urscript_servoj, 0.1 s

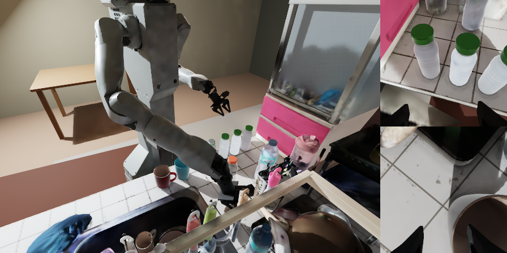R joints -60 -26 91 52 -82 -36 -7, 762 -141 91, 41 16 -90, 40 -92 2, 41. L joints -39 17 3 -130 20 35 -9, 376 274 224, 82 -1 -57, -2 -100 0, 66. Torso joints -170. Base. Camera 969 -602 822, -60 57 -56, 69 73 0
servoj([-1.0442, -0.4499, 1.5904, 0.8989, -1.4351, -0.6275, -0.1280]) # right
rq_move(138) # right
servoj([-0.6862, 0.2949, 0.0495, -2.2682, 0.3421, 0.6042, -0.1587]) # left
rq_move(68) # left
set_torso([-0.170])
set_base([0.000, 0.000, 0.0000])

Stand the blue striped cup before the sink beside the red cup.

servoj([-1.0430, -0.4499, 1.5906, 0.8949, -1.4347, -0.6275, -0.1280]) # right
rq_move(136) # right
rq_move(66) # left
set_base([0.000, 0.000, -0.0002])
